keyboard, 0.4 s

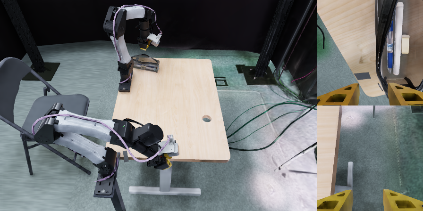R 41 814 462, 69 72 -2, -4 1 -100, 29. L -83 821 1282, 1 100 2, -38 2 -93, 28. Camera 953, 0 73 68, 100 0 0

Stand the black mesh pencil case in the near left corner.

L> a4 r25 s8 x1
